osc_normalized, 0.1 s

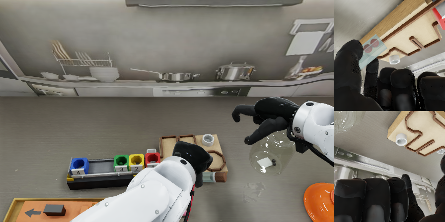R 505 -219 219, -6 48 -88, -99 -15 -1, 55, tips -34 -119 180, -34 -193 180, -13 -137 112, 2 -131 102, 13 -132 90. L 426 -99 128, -2 -41 -91, 98 -19 7, 22, tips 2 133 182, 0 170 180, 2 139 117, 13 138 107, 27 128 86. Camera 73 -8 682, 73 0 -68, 1 -100 1

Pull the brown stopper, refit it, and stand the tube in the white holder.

[-0.033, 0.079, 0.012, 0.082, 0.017, -0.013, -0.04, 0.009, -0.008, -0.001, 0.010, 0.012, -0.001, 0.000, 0.000, 0.000, 0.000, 0.000, 0.000, 0.000, 0.000, 0.000, 0.013, 0.065, 0.038, -0.049, 0.013, 0.059, 1.00, 0.000, 0.000, 0.000, 0.000, 0.000, 0.000, 0.000, 0.000, 0.000, 0.000, 0.000, 0.000, 0.000, 0.000, 0.000]
